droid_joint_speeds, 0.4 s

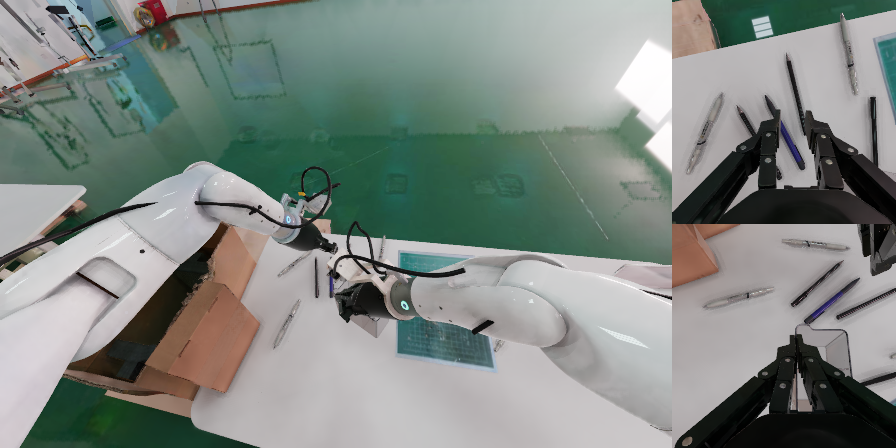R joints 91 -77 -81 77 -109 -49 83, 458 150 129, 23 59 -77, 91 -40 -3, 2. L joints -90 61 56 -59 120 68 -100, 598 216 115, 42 -16 -89, -20 -98 8, 26. Camera 215 21 707, 61 26 -75, 25 -96 -12

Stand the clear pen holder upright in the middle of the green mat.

[-0.02, 0.01, 0.02, 0.05, -0.43, -0.07, 0.66, 1.00, -0.01, 0.11, 0.02, 0.15, 0.07, -0.04, -0.09, 0.73]
